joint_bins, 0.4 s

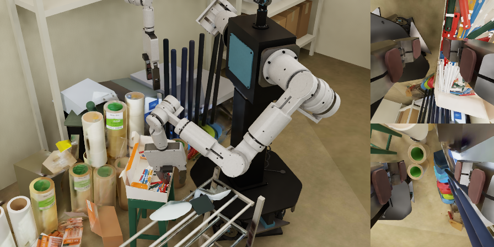R joints 45 47 -45 -97 122 78 38, 352 -445 661, -2 0 -100, -2 -100 0, 101. L joints -129 -91 139 -85 -52 106 -126, 422 109 464, -26 -26 -93, 88 -45 -12, 56. Camera 862 1478 1755, -28 -78 -56, -94 34 0

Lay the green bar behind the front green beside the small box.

128 128 128 128 128 128 128 255 129 128 128 128 129 127 129 149
